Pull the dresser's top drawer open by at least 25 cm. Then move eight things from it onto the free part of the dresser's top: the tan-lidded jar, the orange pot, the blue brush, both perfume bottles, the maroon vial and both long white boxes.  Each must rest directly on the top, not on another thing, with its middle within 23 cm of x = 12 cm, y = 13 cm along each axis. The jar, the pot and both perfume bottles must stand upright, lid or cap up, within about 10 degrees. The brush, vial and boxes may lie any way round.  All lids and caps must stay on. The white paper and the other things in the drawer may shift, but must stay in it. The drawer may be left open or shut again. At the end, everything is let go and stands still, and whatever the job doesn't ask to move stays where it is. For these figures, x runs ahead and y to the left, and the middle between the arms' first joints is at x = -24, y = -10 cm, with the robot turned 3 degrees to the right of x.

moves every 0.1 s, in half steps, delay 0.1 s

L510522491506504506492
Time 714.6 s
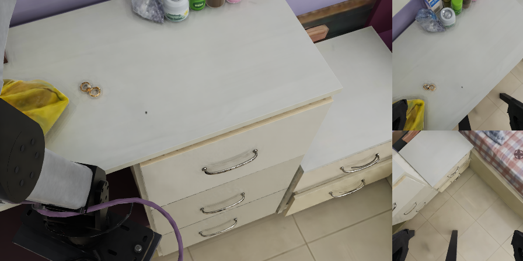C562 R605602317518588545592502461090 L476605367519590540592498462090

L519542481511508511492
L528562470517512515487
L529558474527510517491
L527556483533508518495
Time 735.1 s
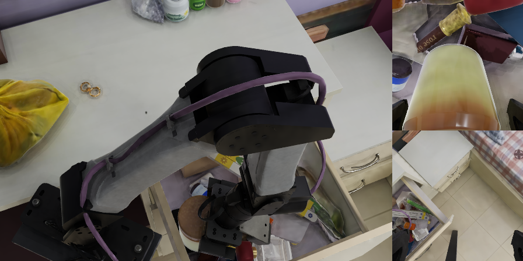C562 R605602317518588545592502461090 L506717315469595502486498401089

L470510510
L478506509
L482506507
L482504507
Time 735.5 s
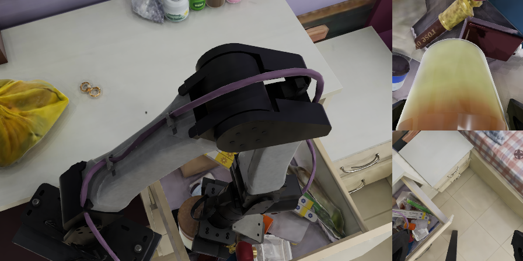C562 R605602317518588545592502461090 L505718315470595503486499401089

L480504505502500506500
L480502505502500506500
L480502505502498508500
L482502505502498506493
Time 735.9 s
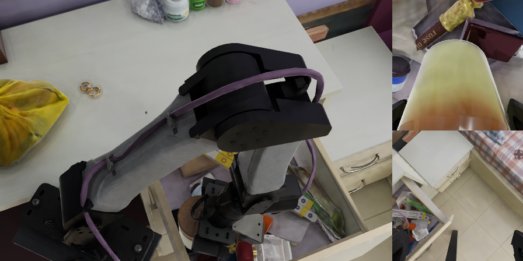C562 R605602317518588545592502461090 L504718316470595503486499401089

L486500503502498504493
L490498501500500504486
L496498500500500502486
L498498500500500500486
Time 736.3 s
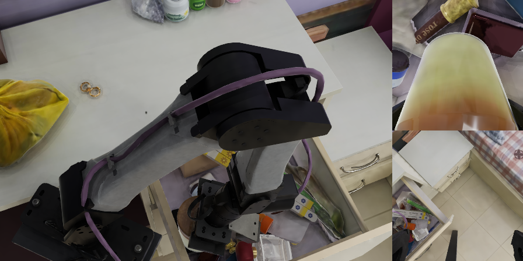C562 R605602317518588545592502461090 L503718316468595504486500401082

L498498498500500500493
L498498500500500500493
L498488498500500500493
L500478500
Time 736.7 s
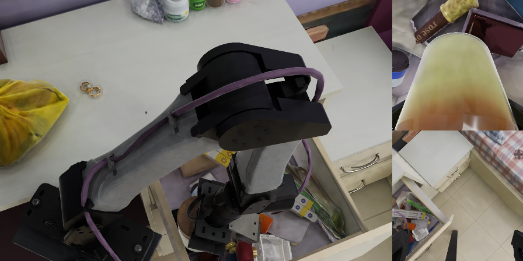C562 R605602317518588545592502461090 L503718316468595504486499401082

L502454502
L506432504
L511398511
L509378518
L505366522496504502490
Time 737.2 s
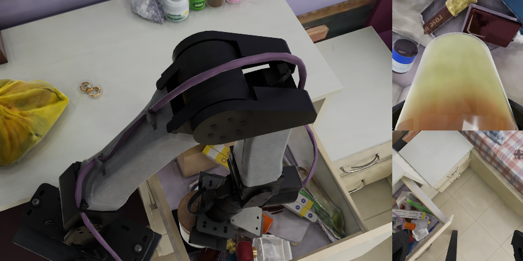C562 R605602317518588545592502461090 L505707317471596504487501401082

L499362522494508502490
L497362522494514502490
L497362522494516500490
L497362524494518500490
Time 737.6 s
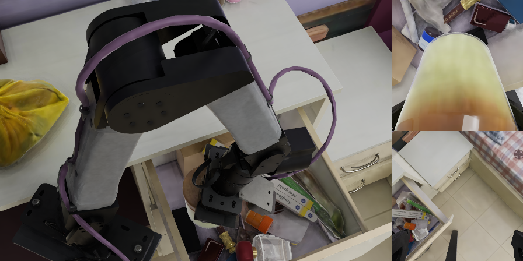C562 R605602317518588545592502461090 L507687322475597504484500401082

L497362526496520500490
L492364534496520500490
L484366543498520500490
L482404531498516502490
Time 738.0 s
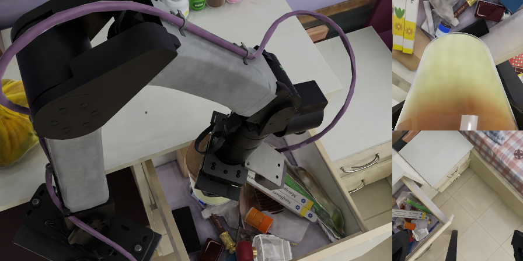C562 R605602317518588545592502461090 L508668328478597504478499402082

L485440515498514504490
L490470499498512504490
L498478496500508502490
L506480500502506498490
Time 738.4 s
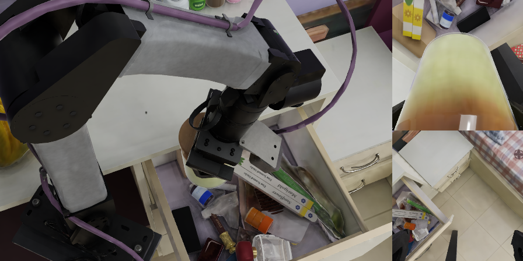C562 R605602317518588545592502461090 L505663330475597503475497403082

L508482504502504496490
L510482503502504494490
L510486503504502494490
L506490502
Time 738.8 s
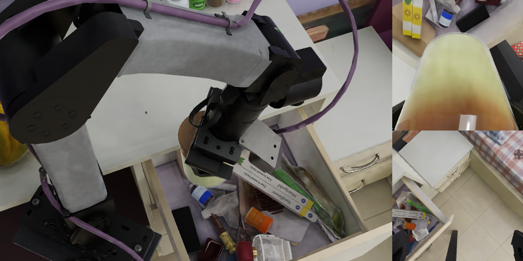C562 R605602317518588545592502461090 L505661330476597504473497404082

L504496500
hold
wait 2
L489488519500502498490
L476474535500506496490
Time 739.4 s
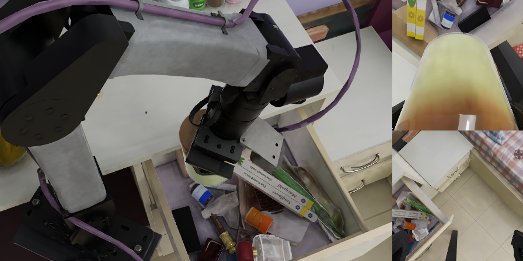C562 R605602317518588545592502461090 L506661330476597505472498404082

L463462554502510496490
L453454565502514498490
L451454567502518500490
L462470546500518502490
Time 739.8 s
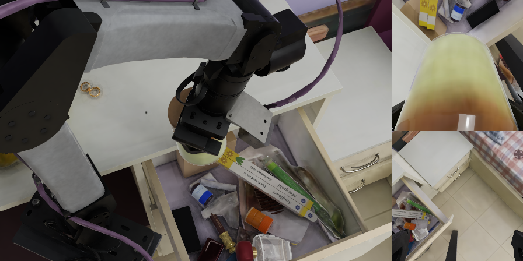C562 R605602317518588545592502461090 L500654339480598507471501404082

L460478548500520504490
L457484554500520504490
L450482569502518504490
L463486556504516502490
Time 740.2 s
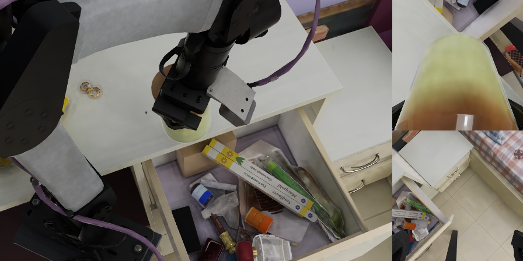C562 R605602317518588545592502461090 L493651348479597508465500406082

L465490558504518504490
L463496564502518506490
L454498581504518506490
L466502568504514506490
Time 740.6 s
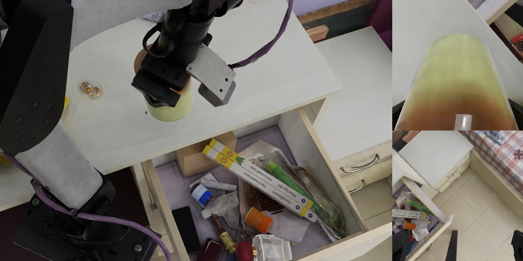C562 R605602317518588545592502461090 L486648356477597510460500408082

L466512568502514506490
L464516572502514506490
L456518584502512506490
L466516570504510504490
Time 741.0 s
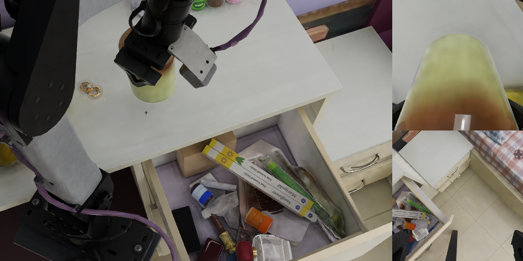C562 R605602317518588545592502461090 L479649364474596510457498410082

L468518572504510502490
L466522576504508500490
L458526584504506500490
L468524572506504500490
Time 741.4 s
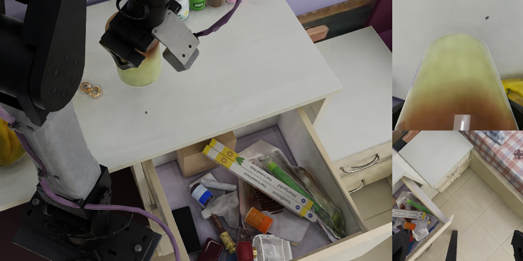C562 R605602317518588545592502461090 L473651374473596510456497410082

L475530559506506500490
L483534551506506500490
L481538551504504500490
L484534545
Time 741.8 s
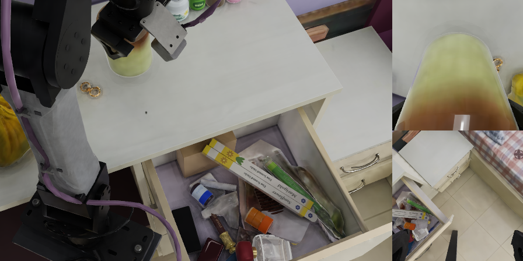C562 R605602317518588545592502461090 L469655379473596511454497411082

L490532537506502498490
L496530530508502498490
L497530524506500498490
L497538516
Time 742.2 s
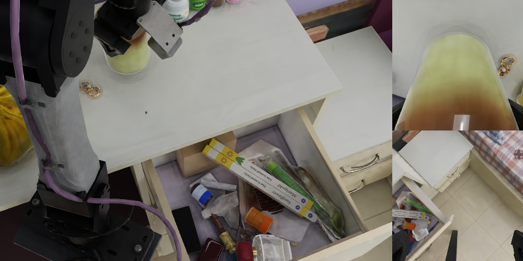C562 R605602317518588545592502461090 L469656383474595514453500412082

L495538510
L494540506
L494538506
L494536506
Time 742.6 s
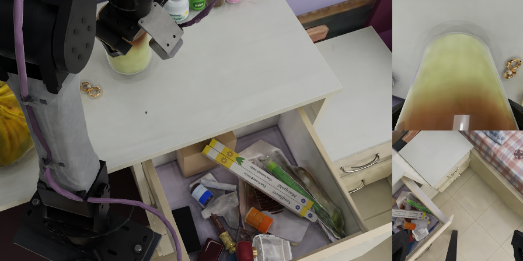C562 R605602317518588545592502461090 L469659383474595514453500412082

L494534504
L494530506
L494528504
L494526504
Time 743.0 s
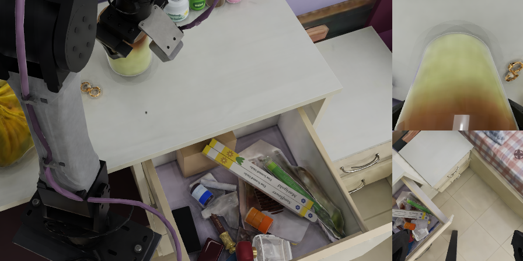C562 R605602317518588545592502461090 L469660383474595514453500412082

L494526504
L494526504500500500514
L494526504500500500509
L496522502498500500507
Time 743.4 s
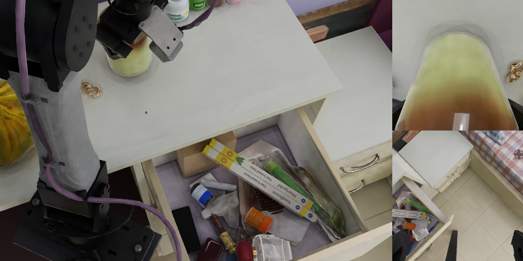C562 R605602317518588545592502461090 L468661384474595515453501412089

L498516500
L500512498
L500506496
L500502496
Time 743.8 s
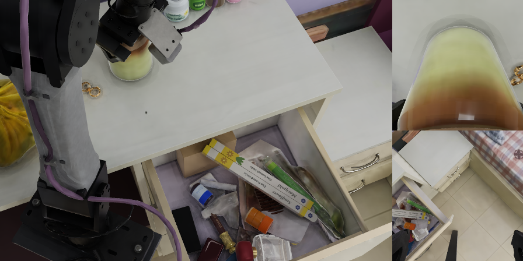C562 R605602317518588545592502461090 L468663384473595514453500412089

L500502496
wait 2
L508476494
L514452491
L527410485
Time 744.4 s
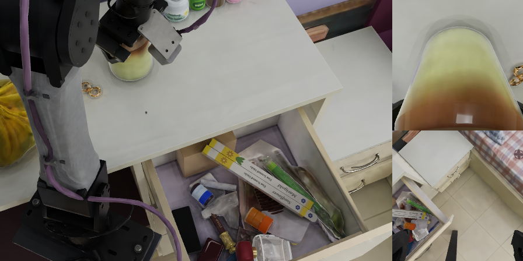C562 R605602317518588545592502461090 L468662383473596512453498412089

L537370486
L560358469506500498500
L573364448
L579412432
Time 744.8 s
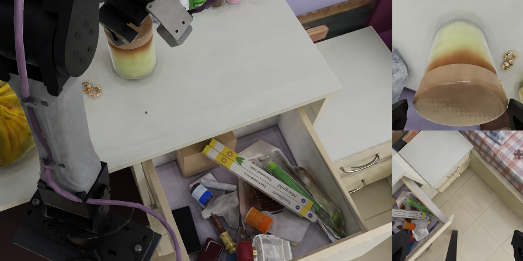C562 R605602317518588545592502461090 L476645382475595515451501413089

L574456426498494502500
L566486428498490504500
L539488450502490504500
L538502454504490504495
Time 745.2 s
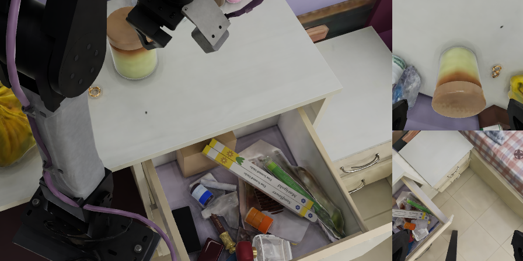C562 R605602317518588545592502461090 L490642373474596514448499414089

L540514454504490504495
L551522449504492502500
L544514464506494500500
L546518470506492500493
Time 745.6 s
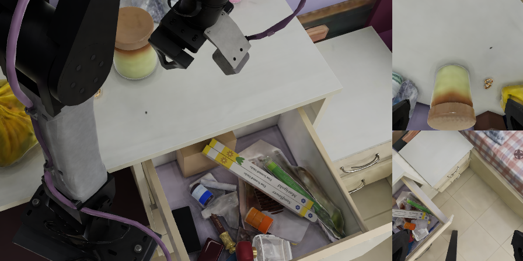C562 R605602317518588545592502461090 L496645365472595514448497414085

L552526469506492500493
L564536461506492500495
L550528467504494500500
L550528469506492500493
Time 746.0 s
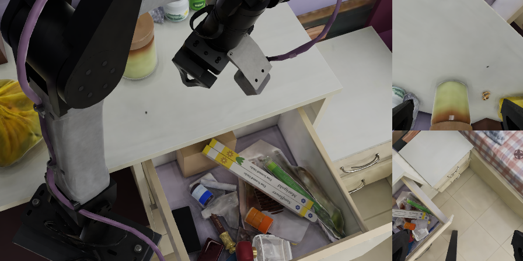C562 R605602317518588545592502461090 L505650359471595514448497414078

L554528467506492498493
L566536458506494498495
L552528465504494498500
L550528467504492498493
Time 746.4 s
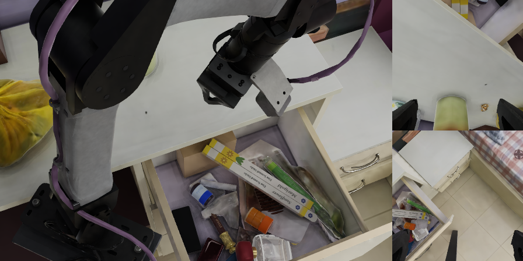C562 R605602317518588545592502461090 L513655354470594516448498415070

L552530465504492498493
L566538458504494498495
L558526467504496496500
L559528473506494494500
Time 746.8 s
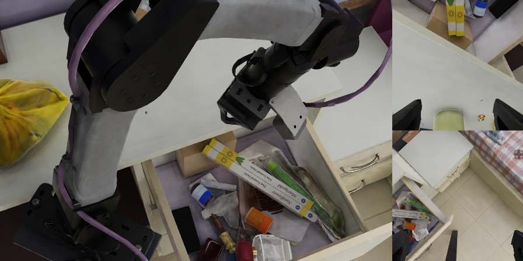C562 R605602317518588545592502461090 L519662348467593516448496415063

L561532475506492494500
L568544468506492496500
L557534473506494496500
L547542478506496494500
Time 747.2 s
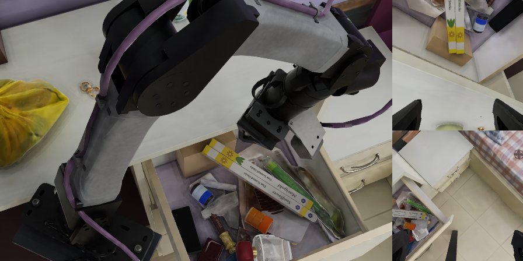C562 R605602317518588545592502461090 L527670343466593517449497414063

L543548482506494494500
L547566481504494494500
L537552484502496496500
L533554488504498494500
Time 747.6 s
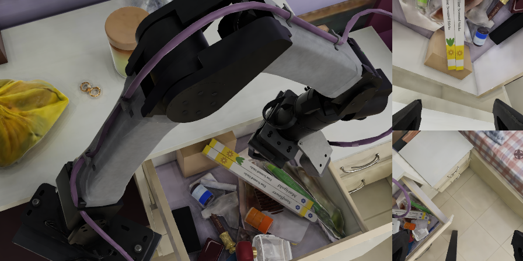C562 R605602317518588545592502461090 L530679341465592517449496414063

L530558496506498492500
L526572497506498494500
L518564493
L514556493
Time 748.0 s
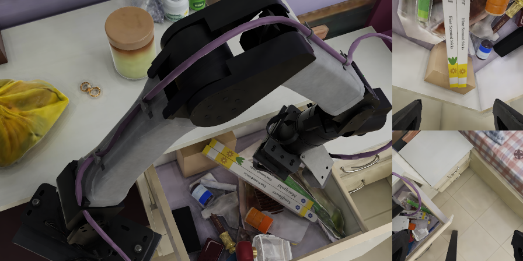C562 R605602317518588545592502461090 L532689340466593517450498414063

L514544495
L514542495
L508538494
L506532494
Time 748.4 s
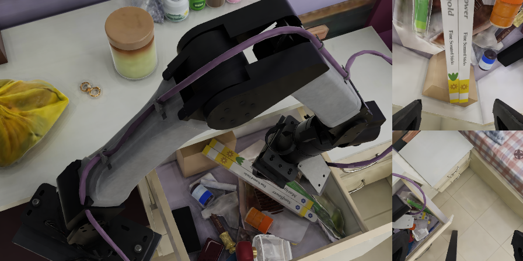C562 R605602317518588545592502461090 L533696341468593518450499413063

L506526494
L506522494
L506522494
L504522492
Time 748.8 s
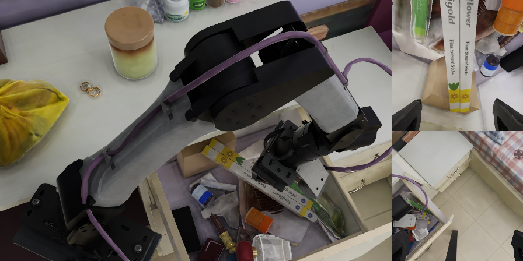C562 R605602317518588545592502461090 L534699341468593518450500413063

L504522492
L504514492
L504508492
L504504492
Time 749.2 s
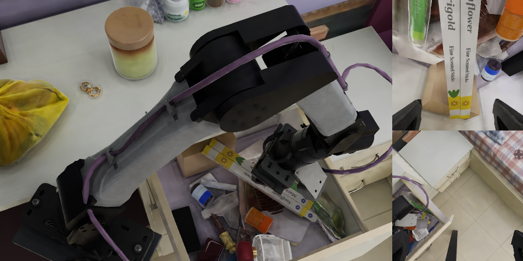C562 R605602317518588545592502461090 L534702341468593518450500413063

L502502492
L502502492
L502502494
L500502496
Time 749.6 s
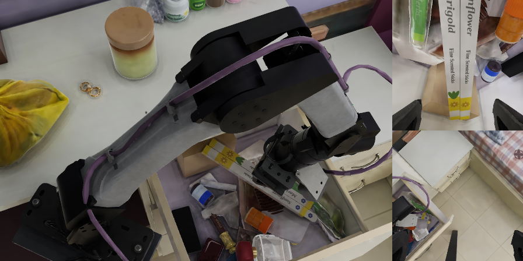C562 R605602317518588545592502461090 L534702340469593519450500413063

hold
hold
hold
hold
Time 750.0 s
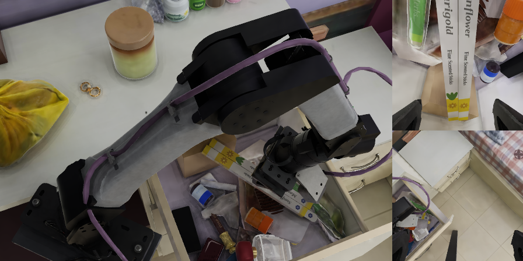C562 R605602317518588545592502461090 L534702340468593518450500413063

L496512502
L494524504
L492538506
L490548509
L490552509
L493552512
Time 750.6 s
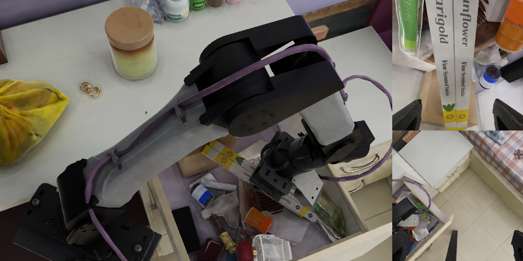C562 R605602317518588545592502461090 L532709339467593518450499413063

L495544514
L497538516
L499528514
L499522512
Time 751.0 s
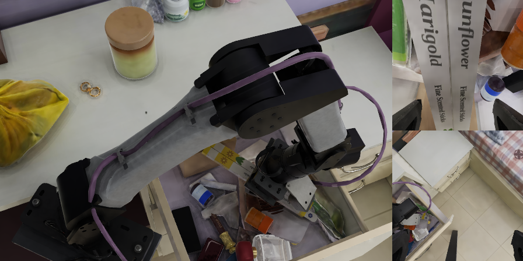C562 R605602317518588545592502461090 L532715340467593518451500413063

L499514512
L499508512
L497504510
L497502510
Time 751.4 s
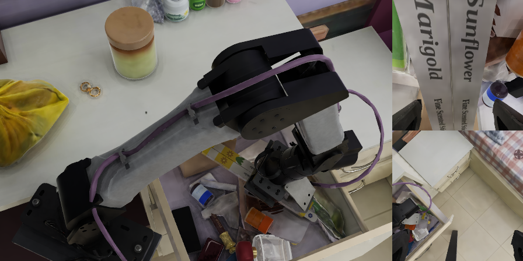C562 R605602317518588545592502461090 L532717340468593518451500413063

L496502508500502500495
L496502508500502502495
L496502506500502502492
L496502502500502502492
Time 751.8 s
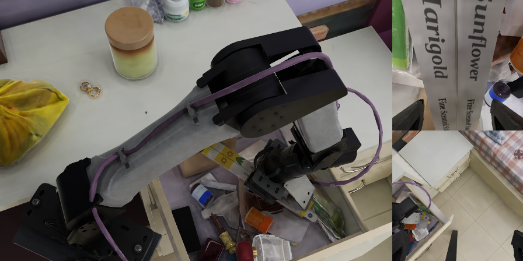C562 R605602317518588545592502461090 L531717341468593518450500413057

L500500502500500500492
L500498500502500500492
L502498500502500500492
L500498500500500500492
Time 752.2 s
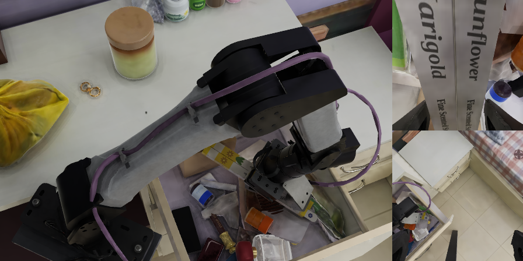C562 R605602317518588545592502461090 L531717341468593519450500413045

L502498500500500500492
L502498500500500500492
L502498500500500500492
L502500500500500500495
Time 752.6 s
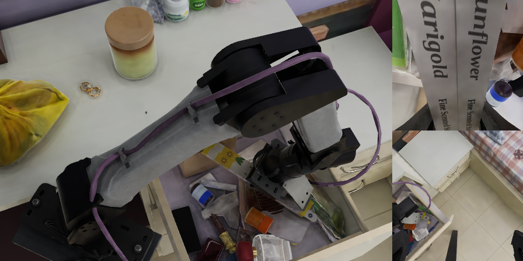C562 R605602317518588545592502461090 L531717341468593519450500413034

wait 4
L502490498
L502480496
L505458486500498498500
L509438478
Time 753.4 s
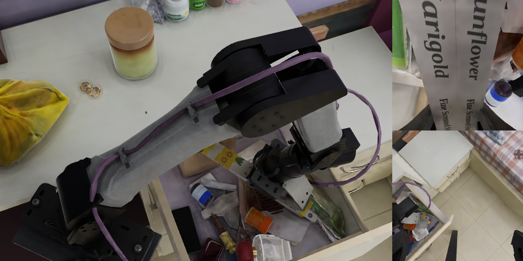C562 R605602317518588545592502461090 L531717341467593518450500413032

L522410455498490494500
L534394432497482488500
L534382424495474484500
L526376425493470484500
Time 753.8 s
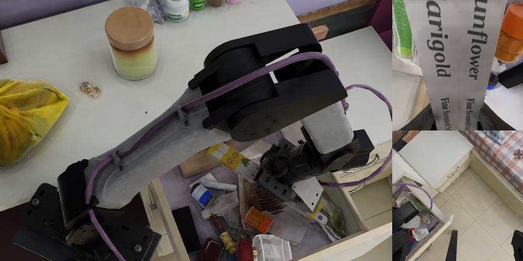C562 R605602317518588545592502461090 L536705334471594518453503412032

L509370441491466486500
L500366456489464489500
L491362480489464489500
L488362497489466489500
